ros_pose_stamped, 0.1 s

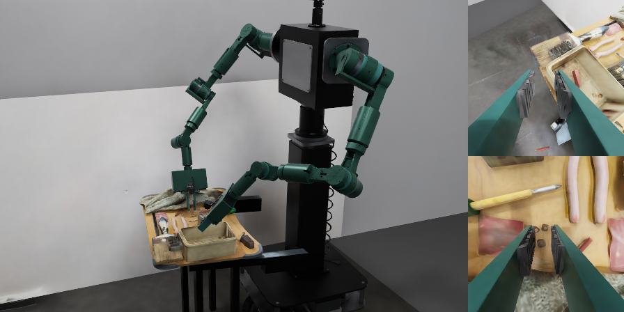R 427 -159 38, 4 43 -90, 100 -8 1, 19. L 488 233 160, 53 -35 -77, -55 -84 0, 25. Camera 900 1677 966, -32 -88 -34, -94 34 0
right_pose: {position: {x: 0.4272, y: -0.1592, z: 0.0383}, orientation: {x: -0.716, y: -0.662, z: -0.165, w: 0.146}}
right_gripper: {position: 0.0194}
left_pose: {position: {x: 0.4878, y: 0.2333, z: 0.1604}, orientation: {x: 0.902, y: -0.267, z: 0.325, w: 0.097}}
left_gripper: {position: 0.0246}

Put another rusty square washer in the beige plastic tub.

right_pose: {position: {x: 0.4249, y: -0.1581, z: 0.0258}, orientation: {x: -0.718, y: -0.660, z: -0.166, w: 0.146}}
right_gripper: {position: 0.0181}
left_pose: {position: {x: 0.4883, y: 0.2358, z: 0.1599}, orientation: {x: 0.902, y: -0.267, z: 0.326, w: 0.098}}
left_gripper: {position: 0.0244}
